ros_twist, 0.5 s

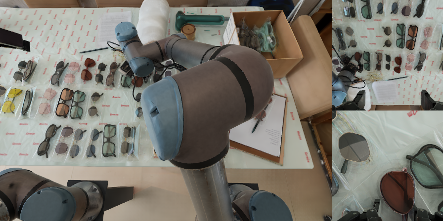R 573 113 13, 5 -5 -100, 59 81 -1, 47. L 369 353 445, 51 -3 -86, 3 100 -2, 88. Camera 73 -30 754, 39 2 -92, 2 -100 -2

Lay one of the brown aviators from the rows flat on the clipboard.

right_twist: {linear: {x: -0.001, y: 0.001, z: 0.051}, angular: {x: 0.00, y: 0.00, z: 0.00}}
right_gripper: {position: 0.007}
left_twist: {linear: {x: 0.000, y: 0.000, z: 0.000}, angular: {x: 0.00, y: 0.00, z: 0.00}}
left_gripper: {position: 0.088}
